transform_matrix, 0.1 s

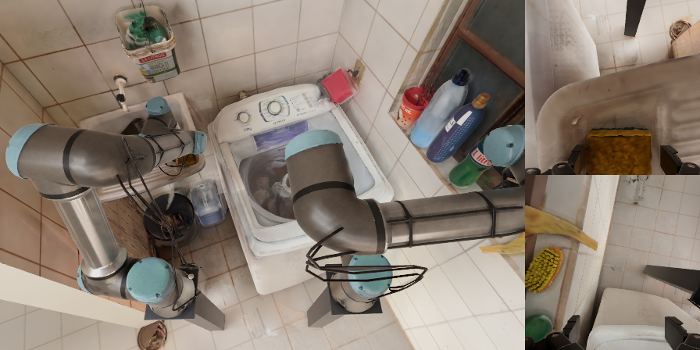R 152 -616 228, 0 0 -100, -51 86 0, 88. L 541 318 -74, 1 -5 -100, -19 98 -5, 80. Camera -189 -21 962, 52 1 -85, -2 -100 -2
right matrix: -0.863 -0.506 0.000 0.152 -0.506 0.863 -0.004 -0.616 0.002 -0.003 -1.000 0.228; gripper: 0.088
left matrix: -0.982 -0.189 0.005 0.541 -0.189 0.981 -0.050 0.318 0.004 -0.050 -0.999 -0.074; gripper: 0.080

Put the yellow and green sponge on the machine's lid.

right matrix: -0.863 -0.506 0.001 0.152 -0.506 0.863 -0.002 -0.616 0.000 -0.002 -1.000 0.228
left matrix: -0.982 -0.189 0.005 0.540 -0.189 0.981 -0.050 0.318 0.005 -0.050 -0.999 -0.082; gripper: 0.081
